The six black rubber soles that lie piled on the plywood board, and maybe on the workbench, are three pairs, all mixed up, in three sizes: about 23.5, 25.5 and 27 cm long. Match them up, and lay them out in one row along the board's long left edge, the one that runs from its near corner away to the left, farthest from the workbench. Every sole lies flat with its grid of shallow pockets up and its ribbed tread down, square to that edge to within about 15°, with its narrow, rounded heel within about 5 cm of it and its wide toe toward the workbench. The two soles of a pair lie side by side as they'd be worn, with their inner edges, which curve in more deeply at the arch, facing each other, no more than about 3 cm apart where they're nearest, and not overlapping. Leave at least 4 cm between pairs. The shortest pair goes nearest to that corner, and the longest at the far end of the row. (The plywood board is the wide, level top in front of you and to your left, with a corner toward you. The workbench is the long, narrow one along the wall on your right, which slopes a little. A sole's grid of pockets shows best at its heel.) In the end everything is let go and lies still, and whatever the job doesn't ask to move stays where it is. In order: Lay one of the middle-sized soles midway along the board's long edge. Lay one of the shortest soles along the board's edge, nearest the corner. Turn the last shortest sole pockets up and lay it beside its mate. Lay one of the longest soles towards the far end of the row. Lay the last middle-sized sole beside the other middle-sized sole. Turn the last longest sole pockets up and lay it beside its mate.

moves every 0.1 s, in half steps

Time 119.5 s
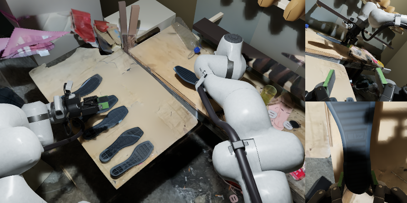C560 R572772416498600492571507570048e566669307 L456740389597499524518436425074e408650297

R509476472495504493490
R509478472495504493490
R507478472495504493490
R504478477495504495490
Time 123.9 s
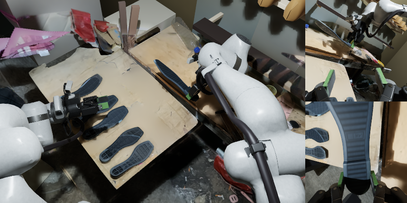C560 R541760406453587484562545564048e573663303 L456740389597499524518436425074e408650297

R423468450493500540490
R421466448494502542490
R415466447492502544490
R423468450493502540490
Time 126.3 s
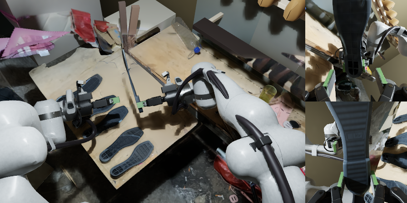C560 R483747388402510480498585553048e574668308 L468741391597500524513415448074e411649299

R484494481497502515490 L522496510491500498500
R488496482498502513490 L520496508491500498500
R493498483498502511490 L514496508492500500500
R497498484500502508490 L509496506494500499500
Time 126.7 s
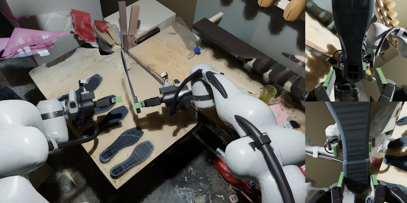C560 R481747387402507481496585552048e574669309 L470741392597500524512415449074e412649299

R501498485499500506490 L505496505494500499500
R501496485499500506490 L505496505494500499500
R501496485499500506490 L505496505494500499500
R502498487 L505496505
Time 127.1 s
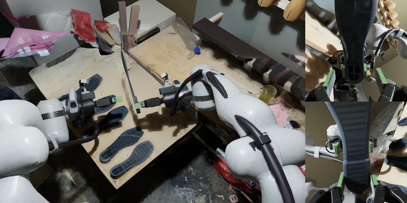C560 R481747386402505481494585552048e574669309 L470741392597500524512414450074e412649299

R502500489 L503496504
R501500494 L501498504
hold
L496500503
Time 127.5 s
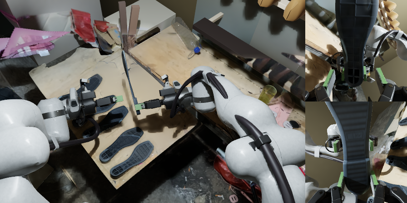C560 R481747385402504481493585552048e574669309 L471740392597500524512413451074e412649299

L496502503
L496502503
hold
hold
hold
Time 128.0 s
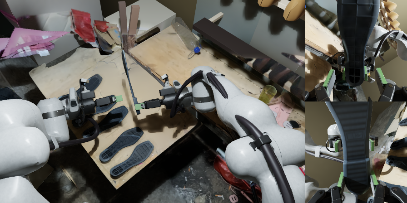C560 R481747385402504481493585552048e574669308 L470740393597500524512413451074e412649299

hold
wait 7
L520500506
L534498510
L545498514
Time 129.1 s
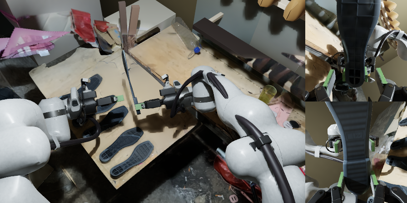C560 R481747385402504481493585552048e574669308 L473740393597500524512413451074e413649299

L544498516502498502500
L540500515
L531500514
L527500511
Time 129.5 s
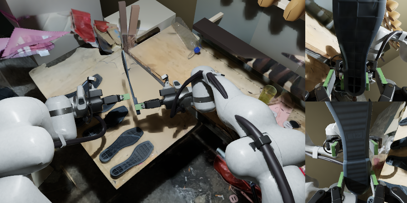C560 R481747385402504481493585552048e574669308 L478740394597500523512413451074e415649300

L524500510
L522500510
L522500510
L522502510
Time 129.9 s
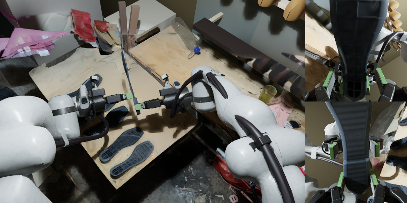C560 R481747385402504481493585552048e574669308 L481740395597501524512413451074e416649301

L516502507
L511502506
L507502505
L505500505
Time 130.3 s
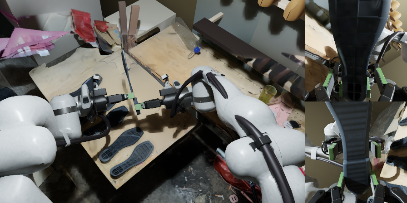C560 R481747385402504481493585552048e574669308 L482740396597501524512413452074e416649301

L505500505
L503500504
hold
hold
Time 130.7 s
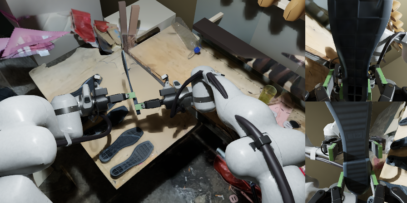C560 R481747385402504481493585552048e574669308 L483740396597501524513414451074e416649301

L496500501502500500460
L498500498500500500460
L500500498500500500460
L502500498500500500460
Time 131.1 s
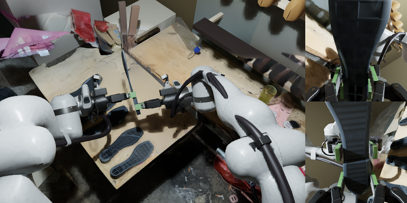C560 R481747385402504481493585552048e574669308 L482740396597501525513414451050e415650301

L502500498500500500460
L502500498500500500460
L502500498500500500460
L502500498500500500460
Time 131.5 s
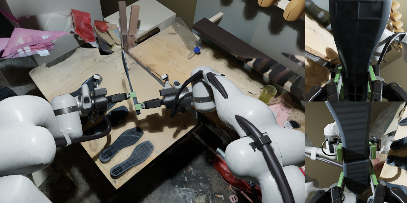C560 R481747385402504481493585552048e574669308 L482740397597501525513414451046e415650301

hold
hold
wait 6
R500500500500500500527
R500500500500500500527
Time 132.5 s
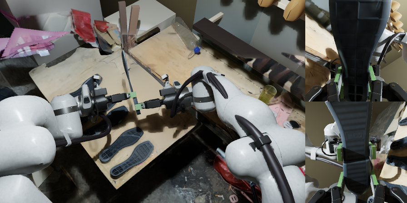C560 R481747385402504481493585552051e574669308 L482740396597500525513414451046e415650301

R500500500500500500527
R500500500500500500520
R500502500498500500511 L496496503
L497496505
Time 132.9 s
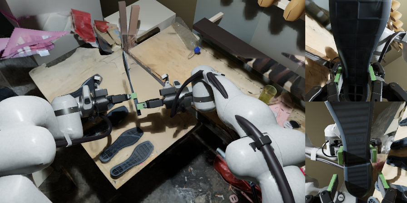C560 R481746385402504481493585552075e574669308 L483740396597500525513414451046e416650301

R500504500 L497496505
R500504500 L497496505
R500504500 L497496505
R500504500 L497496505
R500504500 L496496503
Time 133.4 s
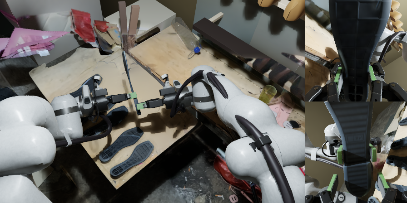C560 R481746385402504481493585552075e574669308 L483740396597500525513414451046e416650301

L496498503
hold
R527502505 L469500496
R557500511 L441502491499502504490
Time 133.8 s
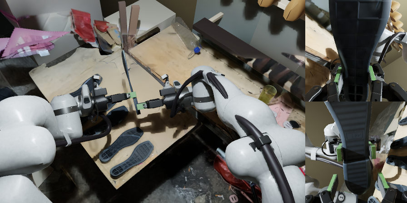C560 R482747385402504481494585552075e575669308 L481740397597501526514414450046e415650301

R586496512503502495500 L420506499498504513490
R606490510504502491500 L411510505500510520490
R613484505506502489500 L413508513497512525490
R587478496504500491500 L439506510496512519490
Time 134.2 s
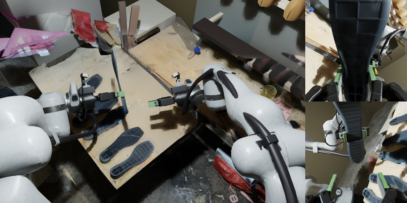C560 R495748389402509483499585553075e579667308 L468741399596509525521417449046e413649300

R581474485507502482500 L441512520495512525490
R579474477509502474500 L438520526494514532490
R578474473510504469500 L435524531492514534490
R585474476511506463500 L426526539493514536490
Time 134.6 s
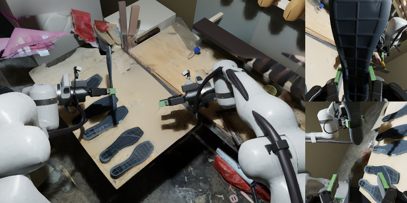C560 R506747388403520485508582556075e581661303 L458742403595523521531421447046e412649300

R589474475513508461500 L424532541493514538490
R583478476513510463500 L428536540493514536490
R585480474513510463500 L427540545493512536490
R586482471513510461500 L426546547493512536490
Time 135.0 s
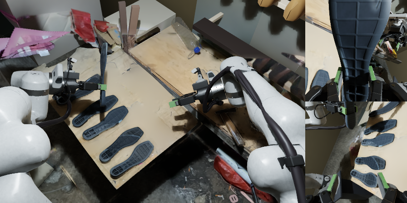C560 R518744387408538490524576561075e583653294 L447744409590541517543428445046e412650301

R580484472513508463500 L429548546492512534490
R581482474513510463500 L426550547493512536490
R583482474515510460500 L422554550491512538490
R579484475513508463500 L426554547491512536490
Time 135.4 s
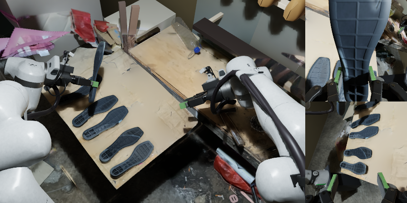C560 R531743386416555496540566564075e584646284 L436748415581557513553437443046e411653305

R580482472513508463500 L424556549491512536490
R583482474513510461500 L420560550491512538490
R579484475513510463500 L426562547493510536490
R579482475513508463500 L422564548493510538490
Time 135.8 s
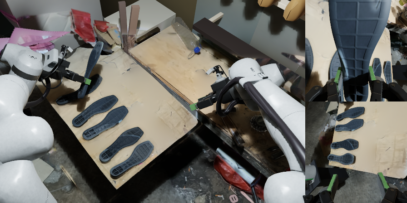C560 R543741384428569503554553566075e585642275 L426752421570571509561448441046e410657309

R583482474513508463500 L420568548493510538490
R577484475514508465500 L423566545493508536490
R581482476514508465500 L421570546493508538490
R583482476515510462500 L419574546491508540490
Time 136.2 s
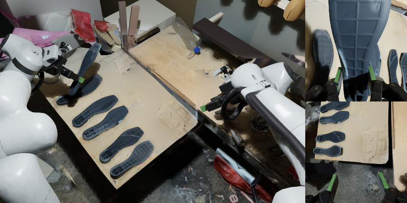C560 R555740383442581510564538567075e586639266 L415758427556582507567460438046e410662315

R577482477514508465500 L423574543491508538490
R579482475514508465500 L423576545491508538490
R581482474514508465500 L419578546493510540490
R579484477514508467500 L421576544493508540490
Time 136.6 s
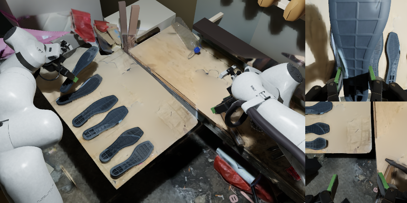C560 R566738381458589517572522566075e587637259 L405764433541591505570472435046e411668320

R583484476514510465500 L419578544493508540490
R587482477515510462500 L415580545494508542490
R585484478514508465500 L419576544493508540490
R557486481510506478500 L417578544494508542490
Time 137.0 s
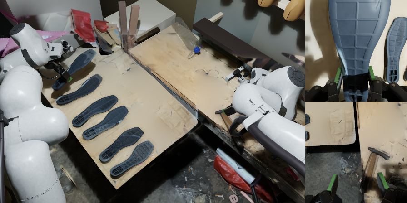C560 R578736379474594524577505564075e587636252 L395771439524597503571485432046e413676326

R532490484508504486500 L415580545494508542490
R514494489505502493500 L417580543494508542490
R509496492 L431596534494506534490
R507496495 L448606524495504525490
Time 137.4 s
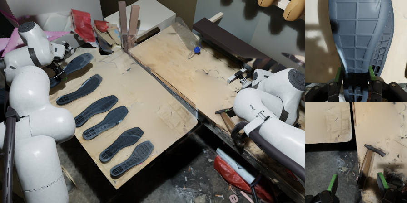C560 R580736378477594526577501563075e587635249 L386778445508600503570496429046e414684331

R509496494 L458612516494502520490
R507496495 L465602511495500515490
R505496495 L473590505494500513490
R501498496 L478578502494500511490
